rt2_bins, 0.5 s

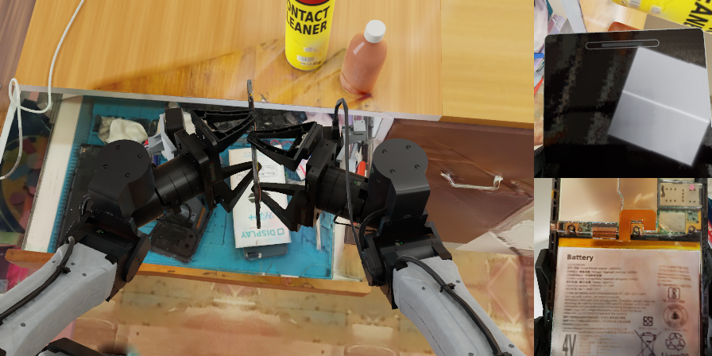R 291 7 193, 31 94 -17, -34 -6 -94, 98. L 325 27 177, 62 -76 -18, 35 6 93, 95. Camera 61 -23 823, 32 3 -95, 9 -100 0

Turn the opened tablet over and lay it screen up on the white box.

0 137 80 135 111 122 132 0 127 127 127 146 130 125 114
